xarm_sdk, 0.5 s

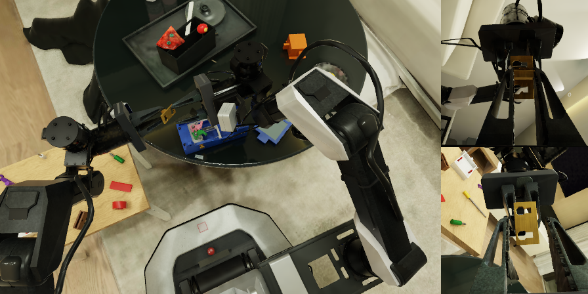R 435 -53 230, -1 100 -1, 51 1 86, 30. L 448 -18 223, 3 -100 4, 48 5 88, 18. Camera 157 -33 742, 31 -13 -94, -39 -92 0
right.set_servo_cartesian([435.3, -53.1, 229.8, 90.6, -30.7, -179.6])
right.set_gripper_position(252)
left.set_servo_cartesian([448.4, -18.2, 222.9, 87.1, 28.8, 0.3])
left.set_gripper_position(149)

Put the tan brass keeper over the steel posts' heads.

right.set_servo_cartesian([435.5, -65.5, 231.5, 90.6, -30.2, -180.1])
right.set_gripper_position(249)
left.set_gripper_position(33)
